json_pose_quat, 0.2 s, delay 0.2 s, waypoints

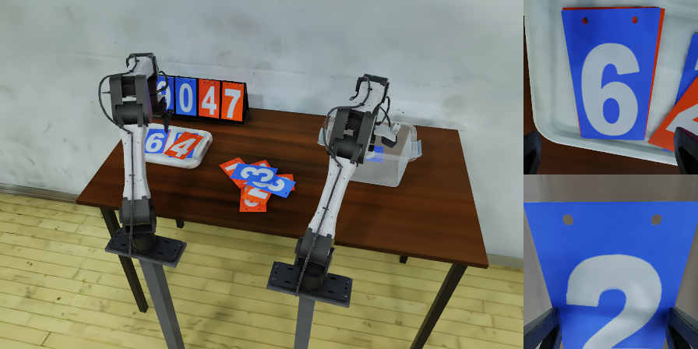R 485 -304 76, 4 1 -100, -100 -4 -4, 74. L 416 399 82, -5 8 -100, 22 -97 -9, 97. Camera -619 -273 943, 71 19 -68, 26 -97 0
{"right": {"position": [0.485, -0.304, 0.076], "rotation": [0.017, -0.722, 0.692, -0.014], "gripper": 0.074}, "left": {"position": [0.416, 0.399, 0.082], "rotation": [0.041, -0.993, -0.113, 0.021], "gripper": 0.097}}

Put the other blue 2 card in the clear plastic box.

{"right": {"position": [0.478, -0.306, 0.040], "rotation": [0.000, -0.719, 0.695, 0.010], "gripper": 0.071}, "left": {"position": [0.416, 0.399, 0.081], "rotation": [0.039, -0.992, -0.116, 0.022]}}
